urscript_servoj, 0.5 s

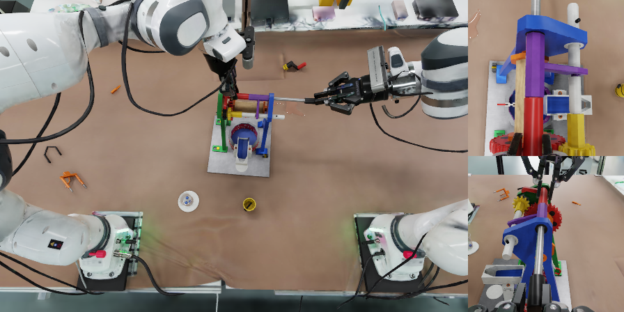R joints 30 -26 -10 -153 76 131 -118, 380 -215 322, 9 87 -48, 100 -9 2, 16. L joints -15 12 -31 -100 -11 114 53, 408 44 314, -17 -24 -96, -98 8 15, 18. Camera -10 28 930, 33 2 -94, 0 -100 -3
servoj([0.5288, -0.4588, -0.1693, -2.6727, 1.3233, 2.2873, -2.0621]) # right
rq_move(206) # right
servoj([-0.2587, 0.2109, -0.5387, -1.7531, -0.1991, 1.9919, 0.9234]) # left
rq_move(202) # left

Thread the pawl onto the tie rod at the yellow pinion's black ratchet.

servoj([0.5473, -0.4341, -0.1497, -2.6529, 1.3551, 2.3115, -2.0648]) # right
rq_move(254) # right
rq_move(255) # left
